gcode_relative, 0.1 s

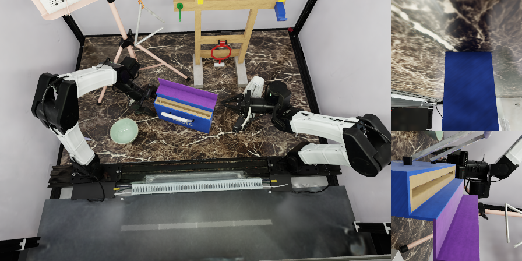R 205 -119 182, 21 97 -14, 0 14 99, 0. L 257 151 75, -26 -66 -71, 94 -35 -2, 70. Camera -189 -3 878, 38 -1 -92, -4 -100 -1

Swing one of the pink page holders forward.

T2 G91 G1 X0.2 Y0.6 Z-0.3 A0.0 B0.0 C0.0 S69.9
